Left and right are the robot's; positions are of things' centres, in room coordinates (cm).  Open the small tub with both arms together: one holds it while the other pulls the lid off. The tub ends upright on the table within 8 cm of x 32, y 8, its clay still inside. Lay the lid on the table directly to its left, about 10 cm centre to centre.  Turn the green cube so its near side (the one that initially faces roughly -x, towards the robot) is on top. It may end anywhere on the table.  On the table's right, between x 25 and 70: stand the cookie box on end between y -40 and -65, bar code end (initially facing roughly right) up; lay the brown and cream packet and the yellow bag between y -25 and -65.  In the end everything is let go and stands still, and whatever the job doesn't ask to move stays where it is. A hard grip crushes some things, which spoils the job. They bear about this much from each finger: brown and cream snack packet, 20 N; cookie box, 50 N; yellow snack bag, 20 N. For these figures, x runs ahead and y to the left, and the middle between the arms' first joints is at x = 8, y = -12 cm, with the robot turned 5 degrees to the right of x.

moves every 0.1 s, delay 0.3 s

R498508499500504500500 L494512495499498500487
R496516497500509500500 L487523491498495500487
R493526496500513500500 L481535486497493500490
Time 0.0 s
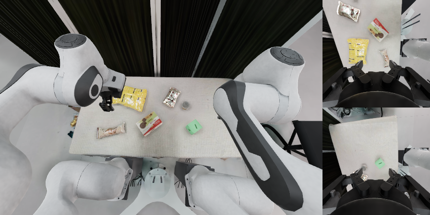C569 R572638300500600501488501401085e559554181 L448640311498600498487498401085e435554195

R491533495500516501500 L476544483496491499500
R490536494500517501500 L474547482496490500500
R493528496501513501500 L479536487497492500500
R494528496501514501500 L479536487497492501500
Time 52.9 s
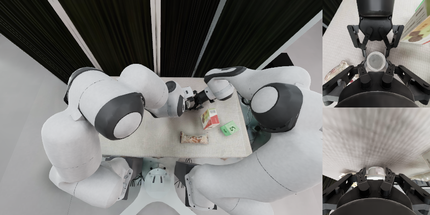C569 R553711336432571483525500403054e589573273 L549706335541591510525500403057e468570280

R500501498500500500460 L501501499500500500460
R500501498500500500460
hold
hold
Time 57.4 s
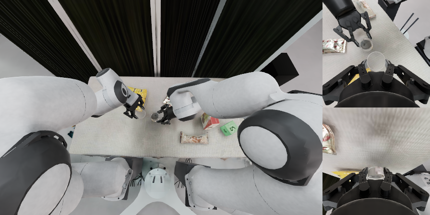C569 R496700308430572498501498400051e564557259 L469687310535590475443500418057e442547242

R457495497501503502490 L457500484500513501490
R454496497501503502490e483506509 L456500484500513501490
R451496499501504503490e483508511 L454500482500515501490
R445496498501505503490 L449501481500517500490
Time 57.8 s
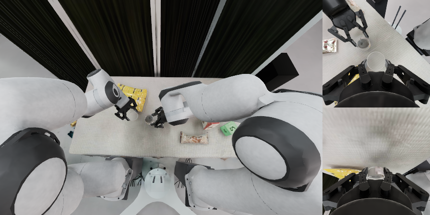C569 R486700303431572501497499400051e559557258 L457688307532590471433500426057e440546241

R452496502501504503490 L457500483501513500490
R450498501501504503490 L459503484501514500490
R448500501501505503490 L459506483500516500490
R443502499501506504490 L457508482500518500490
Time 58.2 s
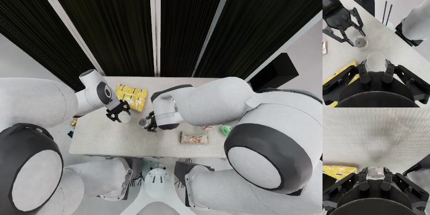C569 R476700298432573504493500400051e554557258 L445688304527590467424500435057e439546241

R452503502500504503490 L465507485500514500490
R461512506500503503490 L471520487499509500490
R471519512500502503490 L476532489499506500490
R476524515500502503490 L478541491499504500490
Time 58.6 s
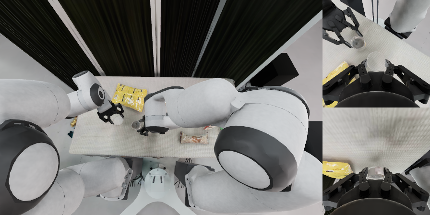C569 R465700293432572508489500401051e549559260 L435690300522591465416500446057e437547241

R478523515500501503490 L480539493499504500490
R479519515500501504490 L484536495499503500490
R479515515501501504490 L488532497
R479511515501501504490 L490527499
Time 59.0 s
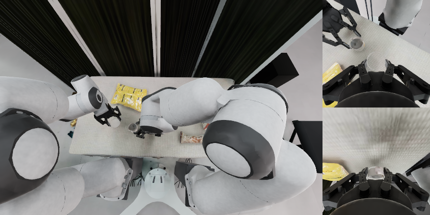C569 R463705292432573508488500401051e546563264 L431697298522591464414500449057e435548247

R479508515501501504490 L491524500
R479505515501501505490 L491520501
R480503515501501505490 L492515502
R481502515501501505490 L492513503
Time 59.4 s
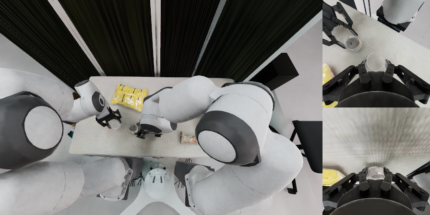C569 R462710292433574508488499401051e544566268 L430704297521591463414499449057e433550254

R482502515501501504490e492508506 L493513503
R482501515501501504490e492508506 L493514503
R482501514501501504490 L493515503
R485501512501501503490 L494514503
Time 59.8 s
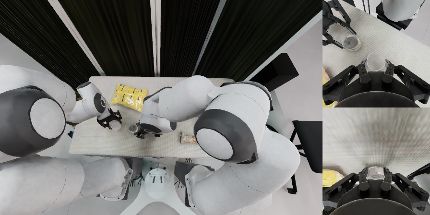C569 R462710292432573508488499401051e544567269 L429707297521591463414499450057e432551258

R489501508 L494511503
R494501504 L494509503
R498501502 L494507503
L494506503
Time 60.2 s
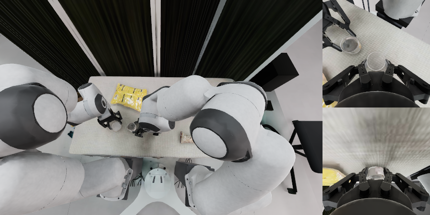C569 R458710295430571509488500401051e542568270 L429709297520591463414499450057e432552260

L495505502
L495505502
L497504501
L499502501
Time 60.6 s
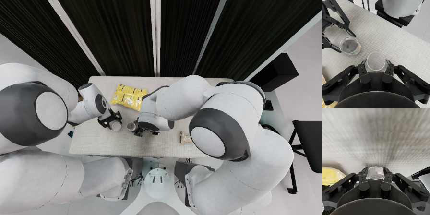C569 R458710295430571509488500401051e542568270 L429710297520591463413499450057e431552261

hold
hold
hold
hold
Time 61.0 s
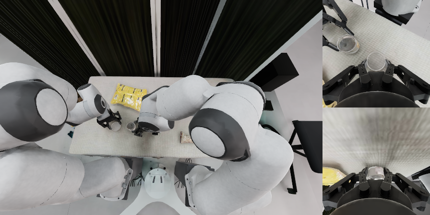C569 R458710295430571509488500401051e542568270 L427711297521591463413500451057e430553263

hold
hold
hold
hold
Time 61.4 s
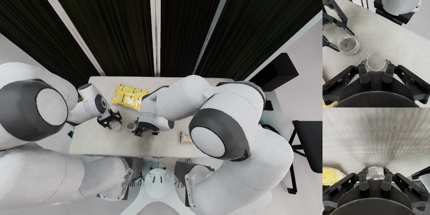C569 R458710295430571509488500401051e542568270 L428711298521591463413500451057e430553263

R498501501499501501534 L499499499500500500528
R498501501499501501534 L500499499500500500528
R498501501499501501534 L500499499500500500528
R500500500500501500526 L500499499500500500521
R501499499500500500518 L500499499500500500513
R501497499500500500509 L500499499500500500505
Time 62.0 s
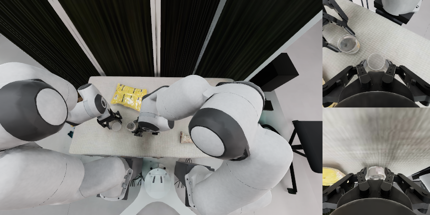C569 R457711296430571509487500401067e542569270 L428711298521591463413500451072e430553263

R501497499
R501497499
R501497499
R501497499
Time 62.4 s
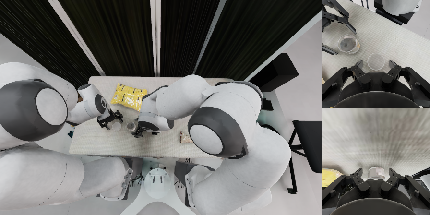C569 R457711296430571509487500401085e542569270 L428711298521591463413500451084e430553262

R501497499
R501497499
R501497499
R501497499
R509486497 L500484499
R517476496 L500470499
R526456496499501496500 L500448501500493501500
R533441497499502492500 L499431503502486502500
R534445511499503487500 L495438514502481503500
R533455523499504485500 L492451524503479503500
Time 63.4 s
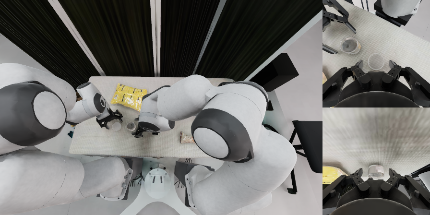C569 R459706295430570509487499401085e545565266 L428706298522590463413500450084e432551257

R529468531499504484500e506478460 L493468530502480503500
R524484537498505486500e504490482 L493485538501481501500
R521495541498505488500 L494496546500482500500
R519502544497505489500 L493503551499482499500
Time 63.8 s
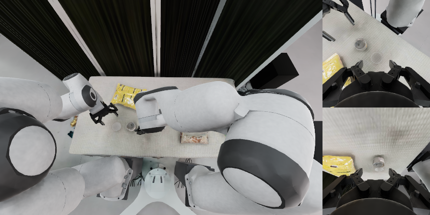C569 R467691300439579509485500401085e550556254 L425690303523593470423499436084e435547244

R515505536498505492500 L495507542498486498500
R512506537498505492500 L493510544498486498500
R508506538498504492500 L492512547499485498500
R505505543497503491500 L491511553499483498500
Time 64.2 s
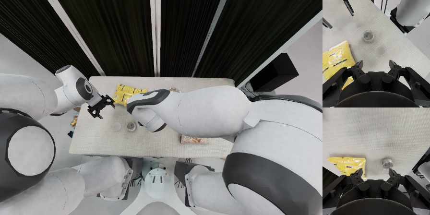C569 R473689312449585509482500402085e550554251 L422686315524594476433499426084e434547245

R502504537498503493500 L493511546500486499500
R502504540498504493500 L492511548500486499500
R503506542498504493500 L491512550500485499500
R504507547497504492500 L490512555500484499500
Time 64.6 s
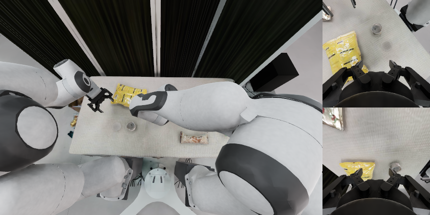C569 R478690322457590509480500402085e549555253 L419687326527594480443498418084e431549253

R502508540498503494500 L492512547500487499500
R501509535498502495500 L492512548500487499500
R499510529499502495500 L492513547500487499500
R498509525499502496500 L492512546501487499500
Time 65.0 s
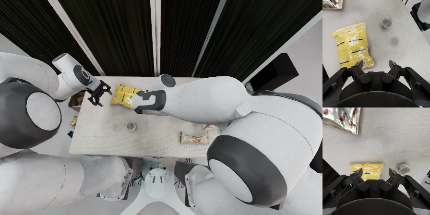C569 R481689332464593509477500403085e548556255 L416688337528595484453499412084e429552260

R497508522499501496500 L493512543501488500500
R497508520499501497500 L495511537500489499500
R498507516 L497511532500491499500
R497507513 L499510528500492499500
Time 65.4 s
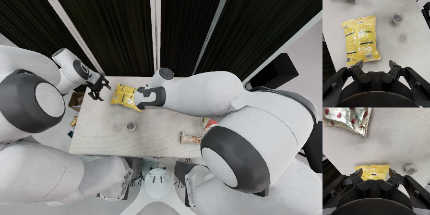C569 R482690338468594508476500403085e546558257 L413689347528595488463499407084e427555266

R497507511 L500509525500493499500
R497507509 L500509523500494499500
R497507509 L501509522500494499500
R498507509 L501509522500494499500
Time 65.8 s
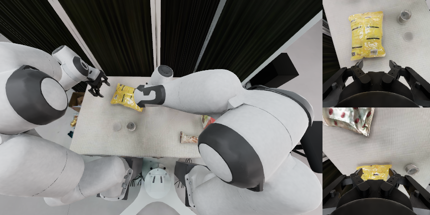C569 R482690340469595507475499403085e546559259 L412689353528595490468499405084e426557270

R498506508 L501509521500494499500
R498505506 L502509519500495498500
R498503503 L503508516500496498500
L504508513500497498500
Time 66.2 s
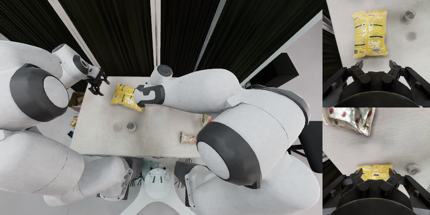C569 R482691341470595508475500403085e545560260 L411690356528595491471499404084e425558271

L504508511500497499500
R501498499 L504507511500497499500
R501498499 L504507511500497499500
R501498499 L504507510
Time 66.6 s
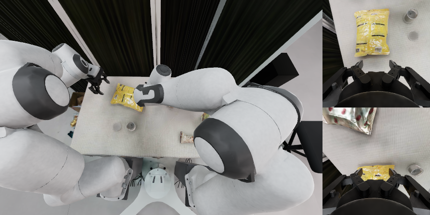C569 R481692342470595507475500403085e545561261 L410690357529595491472499404084e425559273

R501498499 L503506507
R501498499 L502504504
R501498499 L500501502
R501498499
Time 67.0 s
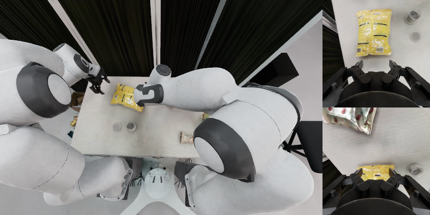C569 R481692342470595507475500403085e545561261 L411691359530595492475500403084e425560274

R501498499 L499497499
R501498499 L499498499
R502499499 L500498498
R502499498 L501498498
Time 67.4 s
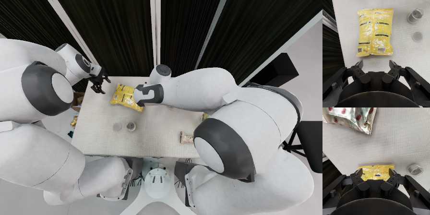C569 R481692342470595507475500403085e545561261 L411692360530595492475500403084e425561276

R502500498 L501498498
R502500498 L501498498
R502500498 L501498498
R501500498 L501498498
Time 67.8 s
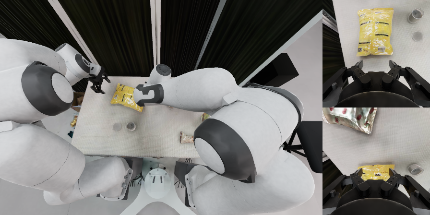C569 R481692342470595508475500403085e545560261 L411692360530595492475500403084e425561275

L501498498
L501498498
L501499498
L501499498
L501500497
L501500497
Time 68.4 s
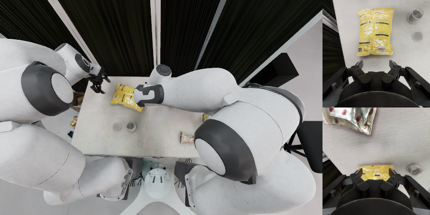C569 R481692342470595508475500403085e545560261 L411692361529595492475500403084e425561275

L501500498
hold
hold
hold
hold
